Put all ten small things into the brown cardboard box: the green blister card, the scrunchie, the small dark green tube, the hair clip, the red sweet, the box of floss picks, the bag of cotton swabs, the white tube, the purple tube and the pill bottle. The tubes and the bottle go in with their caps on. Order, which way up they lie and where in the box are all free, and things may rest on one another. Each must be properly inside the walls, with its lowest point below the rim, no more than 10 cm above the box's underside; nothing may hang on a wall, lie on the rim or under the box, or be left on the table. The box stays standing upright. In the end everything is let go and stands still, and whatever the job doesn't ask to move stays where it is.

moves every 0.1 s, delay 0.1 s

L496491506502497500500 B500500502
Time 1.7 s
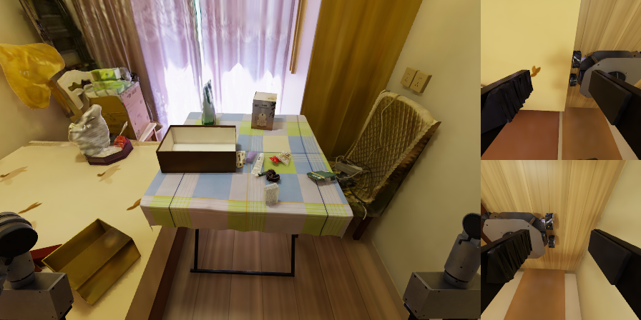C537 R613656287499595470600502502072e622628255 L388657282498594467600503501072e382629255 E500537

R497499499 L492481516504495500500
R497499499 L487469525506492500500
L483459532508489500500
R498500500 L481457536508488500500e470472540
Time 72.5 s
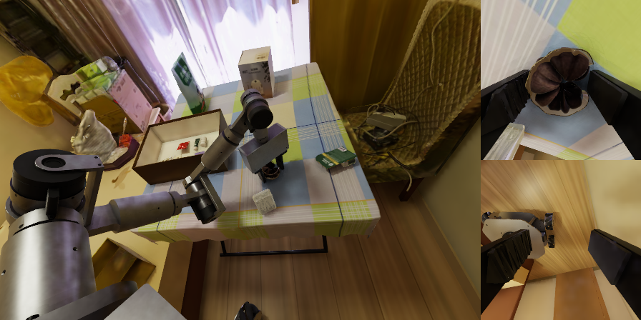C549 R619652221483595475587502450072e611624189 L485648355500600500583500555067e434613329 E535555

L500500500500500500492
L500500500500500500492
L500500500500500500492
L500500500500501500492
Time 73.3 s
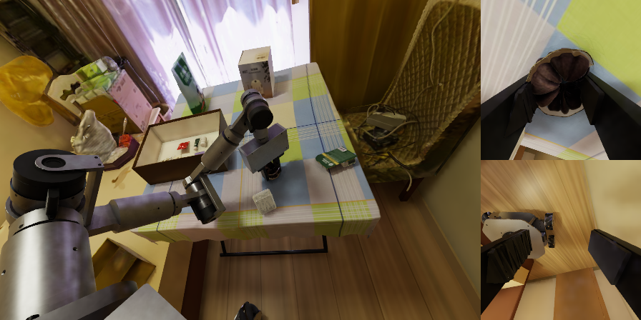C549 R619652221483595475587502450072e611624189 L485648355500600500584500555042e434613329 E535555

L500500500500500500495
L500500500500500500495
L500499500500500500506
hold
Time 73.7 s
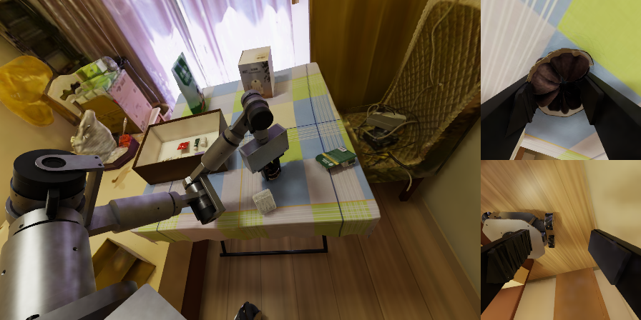C549 R619652221483595475587502450072e611624189 L485649355500600500584500555042e435612330 E535555

L500486500
L500472500500501500500
L499456505502511500500
L496444510503521500500
L489445521504523499500
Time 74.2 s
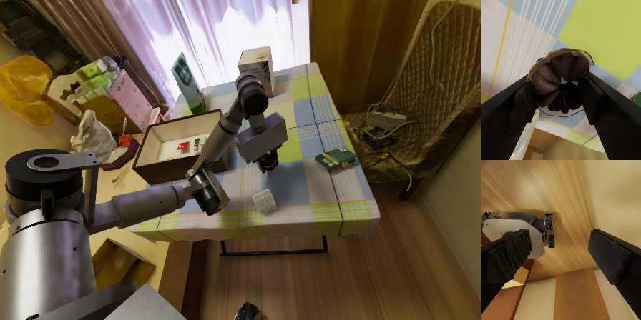C549 R619652221483595475587502450072e611624189 L483631357499600502592500540042e437606336 E535555

L482449531506523498500
L473460539508522498500
L467469544508521499500
L460479545508520501500
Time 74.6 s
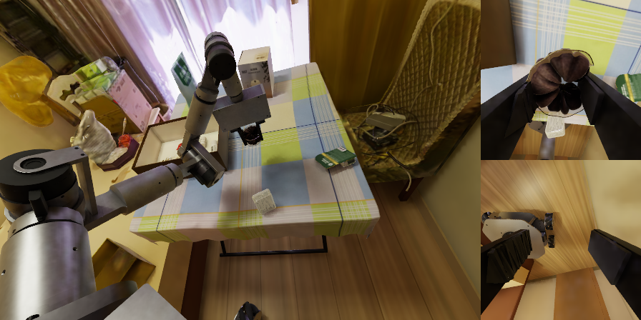C549 R619652221483595475587502450072e611624189 L472614373502599512600497504042e430595348 E535555

L457486545509519502500
L452491542508518504500
L449494540507518506500
L446498535506518507500
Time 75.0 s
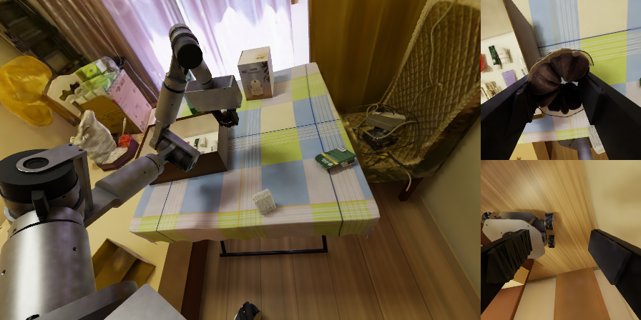C549 R619652221483595475587502450072e611624189 L452609391503597523596504472042e409588355 E535555

L443500531505517507500
L441500527504517508500
L439500523502517509500
L438500518500518509500
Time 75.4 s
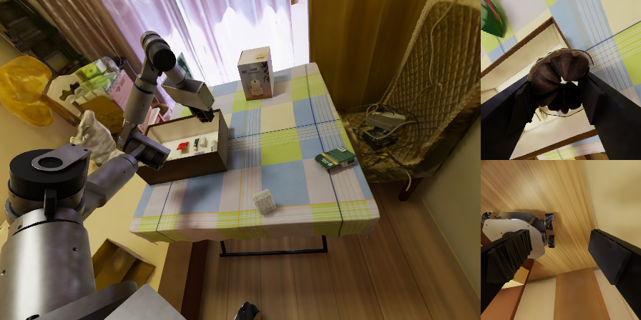C549 R619652221483595475587502450072e611624189 L427609403499596527583516446042e385583353 E535555

L437501514499519509500
L436505509497520508500
L435509505495520508500e462492481
L437516500493521507500e469498479
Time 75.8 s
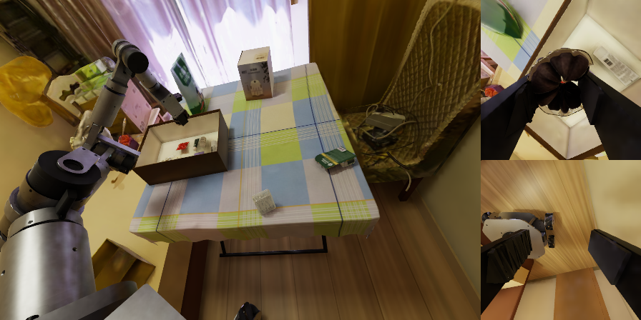C549 R619652221483595475587502450072e611624189 L400611408495597523558522421042e366578346 E535555

L441522497492523505500
L450535495493523504500
L458546494494523503500
L473549495496522502500
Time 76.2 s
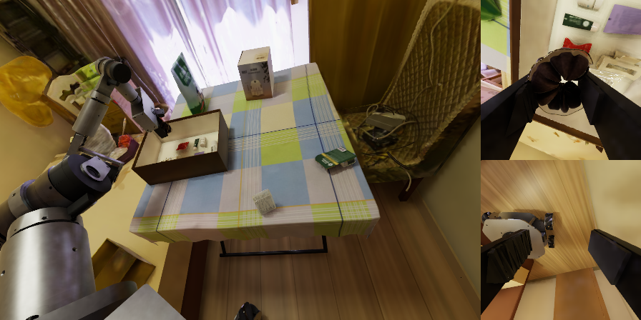C549 R619652221483595475587502450072e611624189 L378625407497599515522515404042e357580337 E535554

L485550496497519501500
L494538497498511500500
L498524498500503500500
L500518499
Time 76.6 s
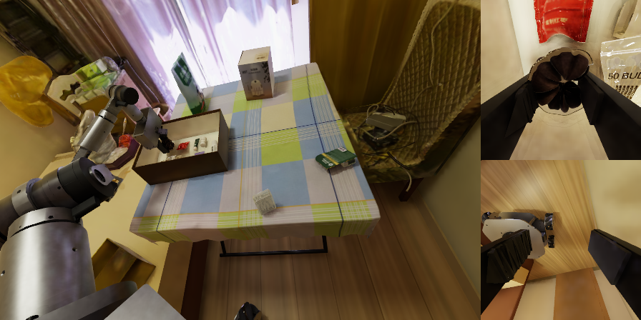C549 R619652221483595475587502450072e611624189 L375641406499599513504513401042e355586331 E535554

L500517498
L500509499
hold
hold
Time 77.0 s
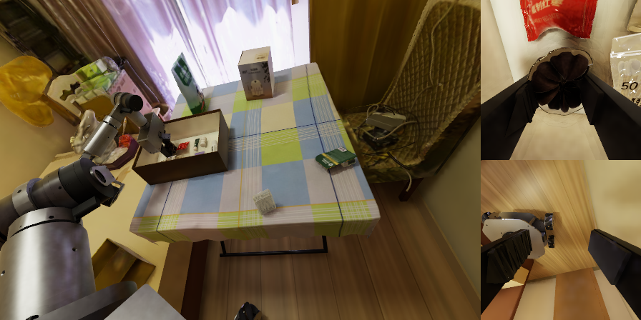C549 R619652221483595475587502450072e611624189 L375646405499599513504513401042e355588330 E535554

hold
L500499500500500500514
L500499500500500500512
hold
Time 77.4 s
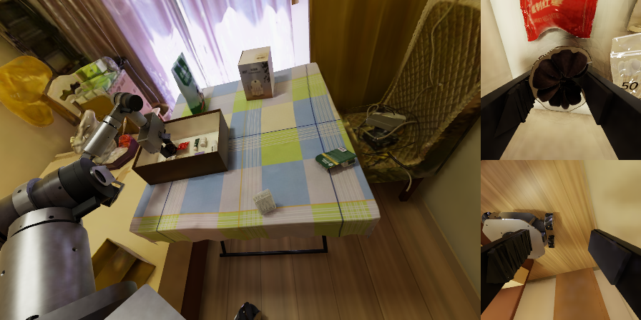C549 R619652221483595475587502450072e611624189 L375646405499599513504513401054e355588330 E535554

L500499500
L500492501
L500485501
L500480500
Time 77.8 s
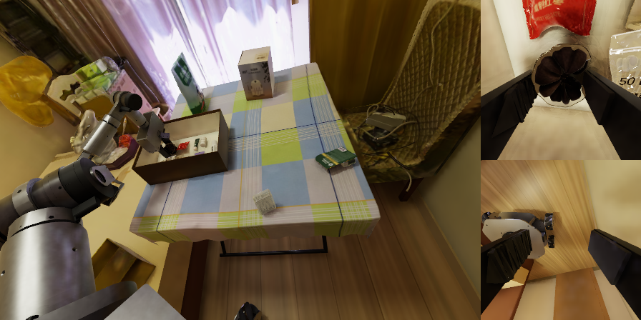C549 R619652221483595475587502450072e611624189 L374643405498599513504513401054e354586331 E535554

L501478500
L505466498500498500500
L508454495499496500500
L519453487499496500500
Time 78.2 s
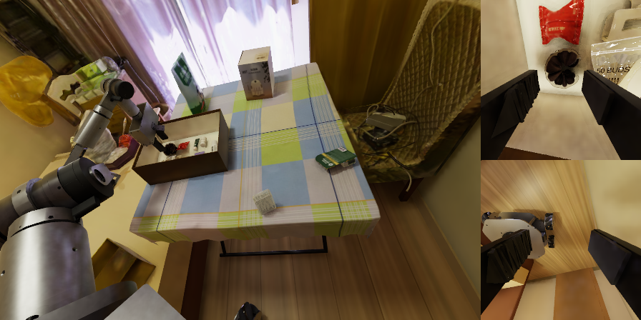C549 R619652221483595475587502450072e611624189 L376628404498599512507512401054e354581334 E535555

L530457479499495500500
L538467473499495499500
L543476469499496499500
L545484467500496500500
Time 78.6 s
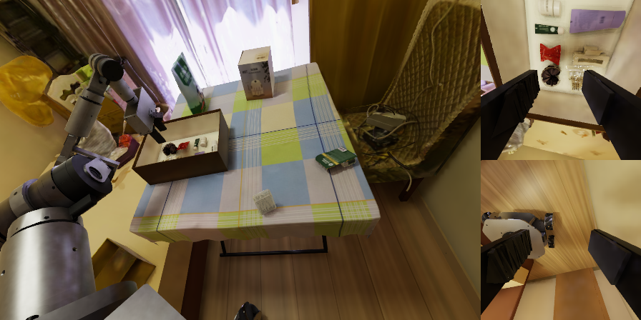C549 R619652221483595475587502450072e611624189 L392613392498600509516509402054e357577340 E535555

L546488465500496500500e518505513
L546493464499497499500e522506515
L548496466499497499500
L548498465499496499500
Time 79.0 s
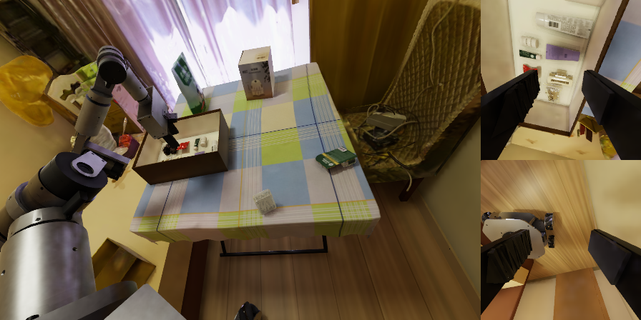C549 R619652221483595475587502450072e611624189 L412610376498600507524508403054e366578346 E535555

L547499464499496499500
L547499464499496500500
L547499465499496499500
L548498465499496499495
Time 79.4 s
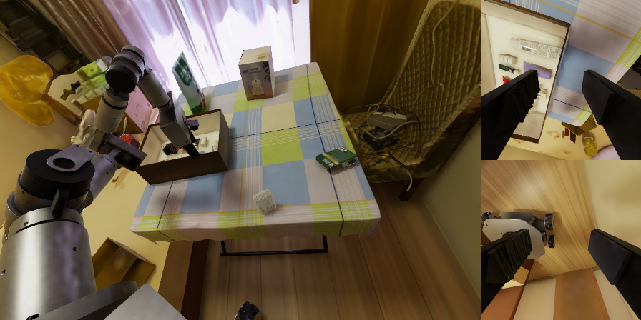C549 R619652221483595475587502450072e611624189 L433610361498600505532506405054e382579353 E535555

L548499464499496499495e563512514
L550500464499497499500e570517507
L550502462498497499500
L549504462499497499500
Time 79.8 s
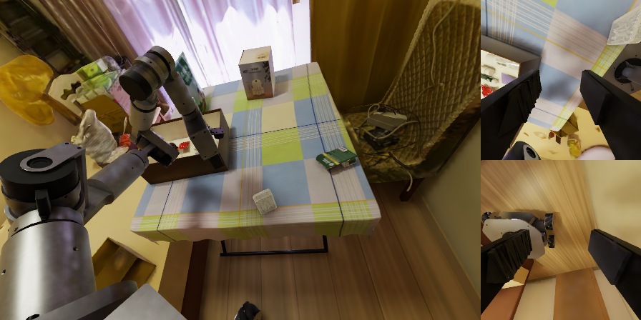C549 R619652221483595475587502450072e611624189 L454611345498600503539503408049e408584357 E535555

L547506463499496499500
L545512464498496499500
L543517465499496500500
L529522476499497500500e526518482
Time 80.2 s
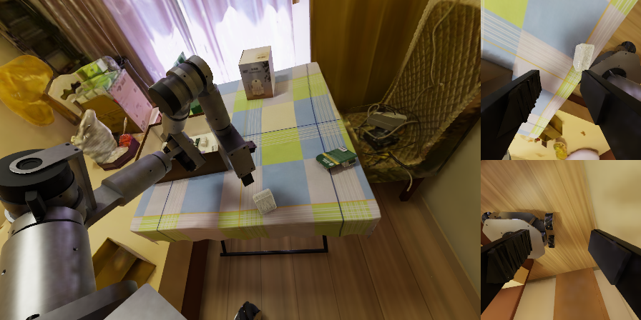C549 R619652221483595475587502450072e611624189 L473616329499600501546501411049e427588353 E535555

L516525487e507521484
L506515493
L500503498
hold
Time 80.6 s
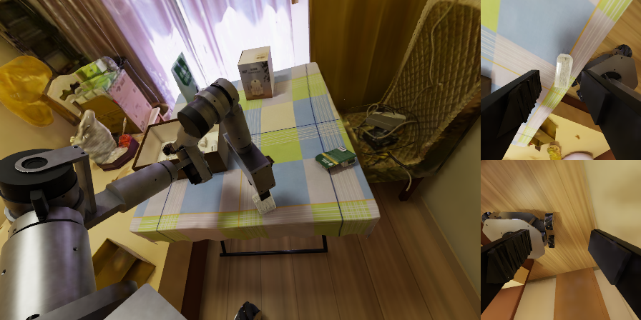C549 R619652221483595475587502450072e611624189 L477622325499600500547501412049e432593349 E535555

hold
L500511498500504500500
L500521497500510499500
L498523499500506500500
L498522500
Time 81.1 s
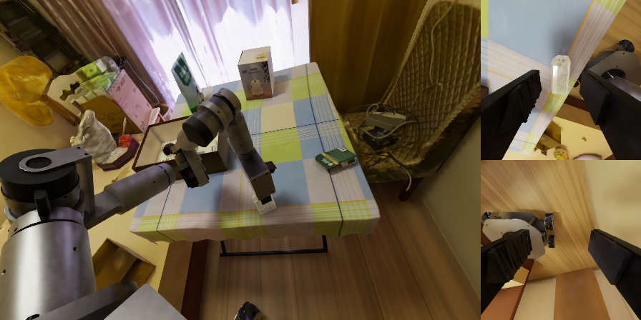C549 R619652221483595475587502450072e611624189 L478629325500600500539500408049e429596348 E535555

L499521499e491515491
L499520500e491515490
L499519499
L499518499
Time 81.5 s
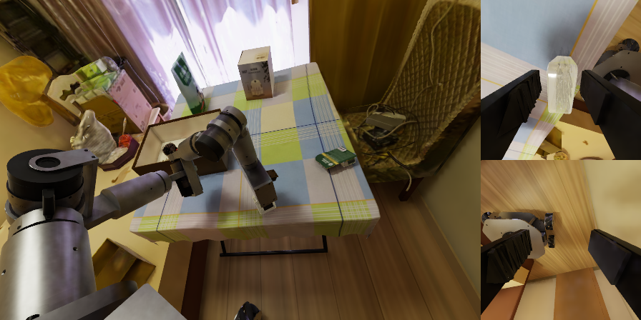C549 R619652221483595475587502450072e611624189 L478637325500600500539500408049e424601345 E535555

L499510500500500500495
L498502500500500500495
L499500500500500500492e501505496
L500500500500500500495e502504496
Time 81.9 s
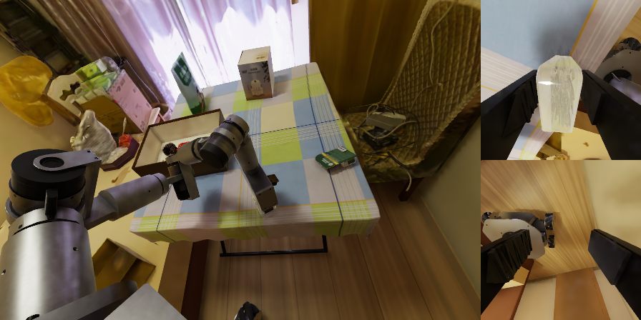C549 R619652221483595475587502450072e611624189 L477640325500600500539500408039e423602344 E535555

L500500499500500500492
L500500500500500500495
L500500500500500500492
L500500500500500500495
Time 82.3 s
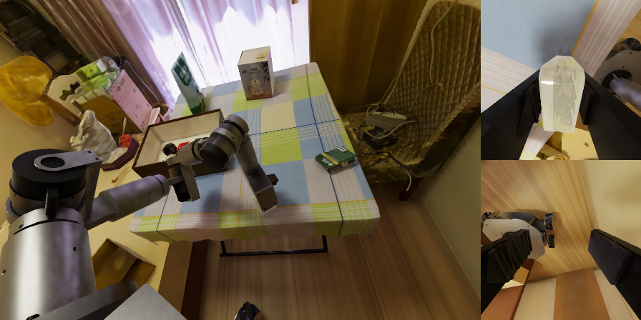C549 R619652221483595475587502450072e611624189 L477640325500600500539500408027e423603343 E535555

L500500500500500500492
L500500500500500500495
L500500500500500500492
L500500500500500500492
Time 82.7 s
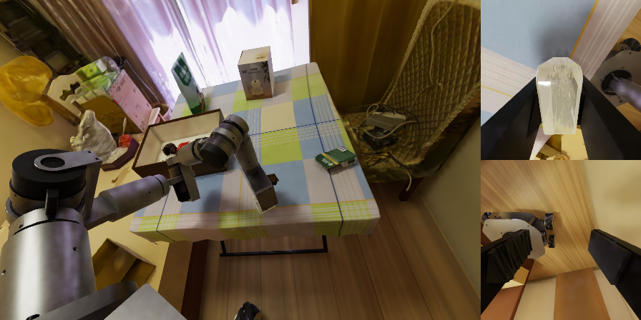C549 R619652221483595475587502450072e611624189 L478640325500600500539500408023e423603343 E535555

L500500500500500500495
L500500500500500500495
L500487500500500500506
L500473500
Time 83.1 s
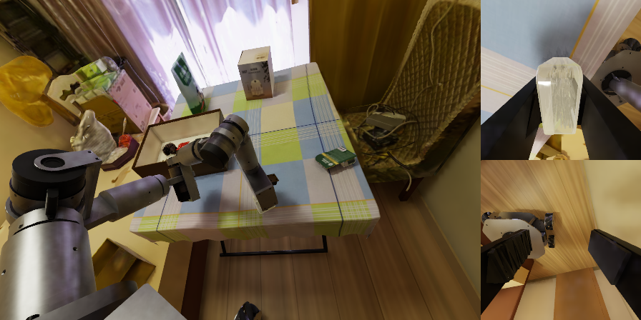C549 R619652221483595475587502450072e611624189 L477638325499600500539501408023e425601344 E535555

L499457504500492499500
L497446508500485499500
L493446519500484499500e525479509
L487449528500483499500e511473517
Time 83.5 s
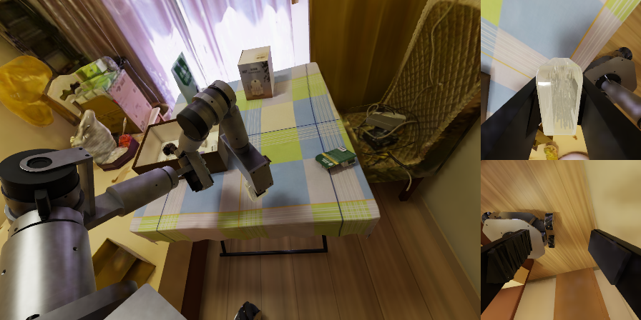C549 R619652221483595475587502450072e611624189 L474618329499600500556501417023e432595348 E535555

L481459536500482499500
L476468544501482499500
L472478548501482499500e459474524
L470484550500482500500e450475522
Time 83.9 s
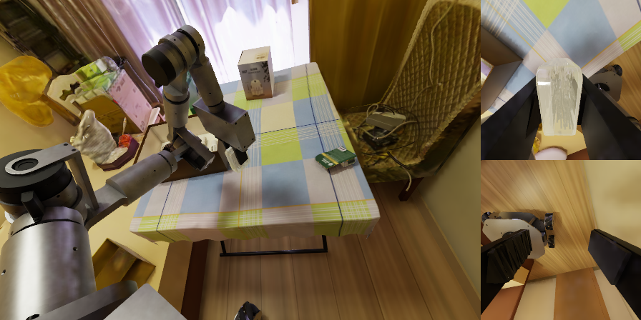C549 R619652221483595475587502450072e611624189 L465603347500600500576500435023e426585355 E535555

L467490553500481501500
L469494552500481500500
L468497552500481500500
L468499551500481500500e462486503
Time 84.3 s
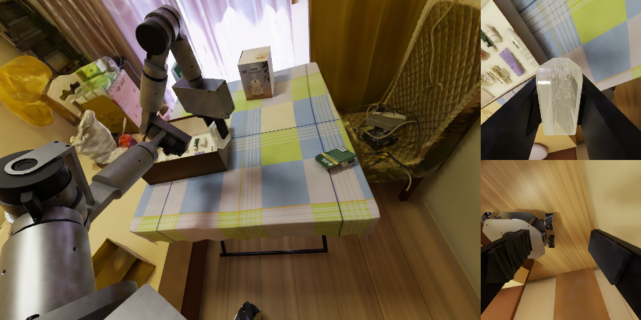C549 R619652221483595475587502450072e611624189 L451600369499600500591501458023e408578360 E535555

L467500551500481500500e467485502
L466500552500481501500
L469504551500481501500
L470507550500482500506
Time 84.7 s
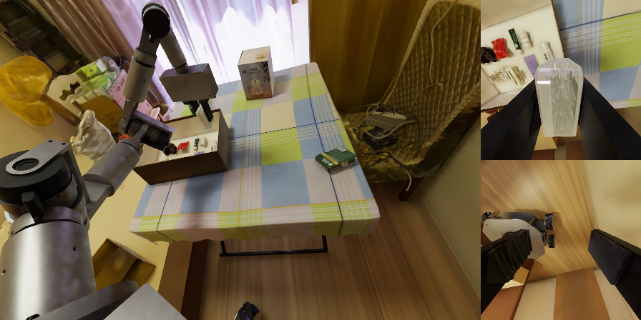C549 R619652221483595475587502450072e611624189 L437602392499600500599501486023e397573361 E535555

L474521546500485500506
L480534542500488500500
L487542529500494501492
L495546518500499501495
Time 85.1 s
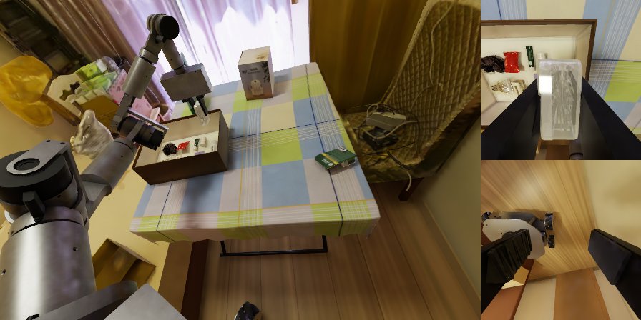C549 R619652221483595475587502450072e611624189 L428614410499600501600501503016e393572360 E535555

L498543509499500501493
L501538504499499500492
L501531502499500500492e503515495
L500525500499500501495e504513496
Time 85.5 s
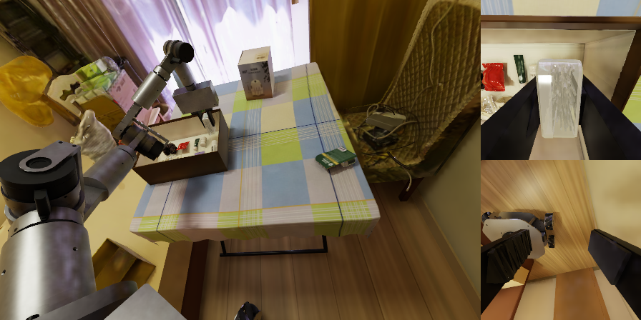C549 R619652221483595475587502450072e611624189 L429631413499600500600501503023e392577358 E535555

L501520499500500500495
L500517499500500500495
L499509500500500500506
L500502500
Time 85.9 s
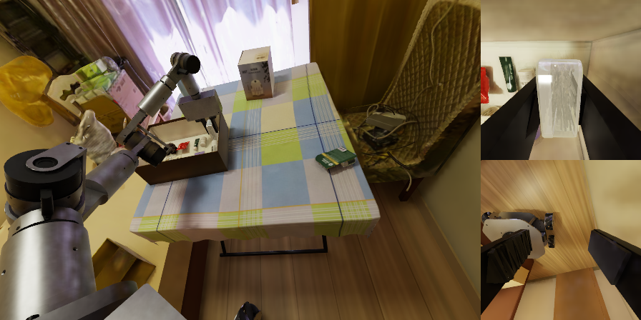C549 R619652221483595475587502450072e611624189 L429638413499600499600501503023e393581357 E535555

hold
hold
L500499500500500500516
L500499500500500500516
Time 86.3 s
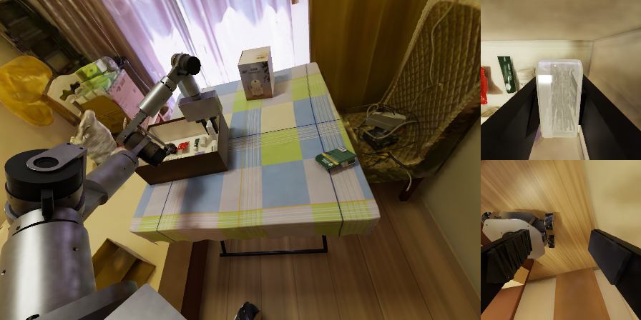C549 R619652221483595475587502450072e611624189 L429638413499600499600501503035e393581357 E535555

hold
L500499500
L500491500
L500484500
